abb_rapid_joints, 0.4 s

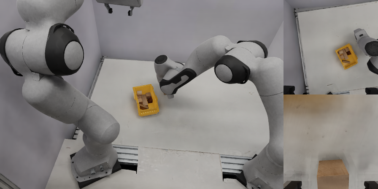R joints -4 47 -1 -97 -23 142 -2, 489 72 31, 17 -19 -97, 93 34 9, 68. L joints 24 -24 20 -111 8 88 39, 425 319 562, 0 -1 -100, -15 -99 1, 78. Camera -434 123 993, 67 8 -74, 11 -99 0
T_ROB_R: MoveAbsJ [-3.9,47.2,-0.7,-97.5,-22.9,141.5,-1.7], vmax, fine, tool0;
T_ROB_R: g_MoveTo 68.2;
T_ROB_L: MoveAbsJ [23.6,-23.8,20.2,-110.6,7.8,88.0,39.3], vmax, fine, tool0;
T_ROB_L: g_MoveTo 77.6;

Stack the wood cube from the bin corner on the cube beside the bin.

T_ROB_R: MoveAbsJ [-3.8,45.5,-0.7,-98.6,-22.7,140.9,-1.9], vmax, fine, tool0;
T_ROB_R: g_MoveTo 68.5;
